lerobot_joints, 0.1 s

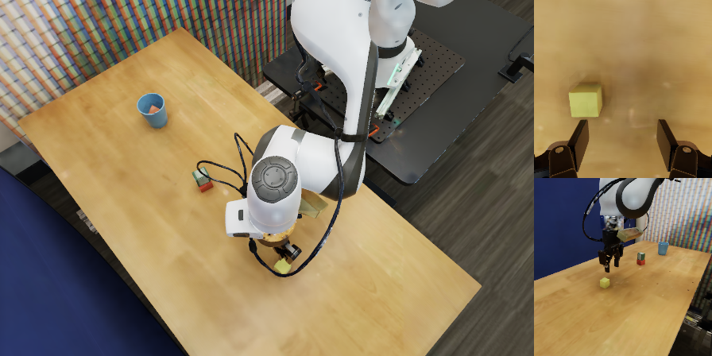R joints 4 34 16 -110 -14 143 22, 593 203 75, 0 0 -100, 9 -100 0, 64. Camera 763 373 892, -30 -34 -89, -74 67 0
{"j1.pos": 3.6, "j2.pos": 34.5, "j3.pos": 15.7, "j4.pos": -109.6, "j5.pos": -14.0, "j6.pos": 143.4, "j7.pos": 22.3, "grip.pos": 72}

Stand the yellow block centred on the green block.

{"j1.pos": 8.1, "j2.pos": 39.3, "j3.pos": 15.1, "j4.pos": -104.2, "j5.pos": -15.9, "j6.pos": 142.3, "j7.pos": 24.0, "grip.pos": 72}
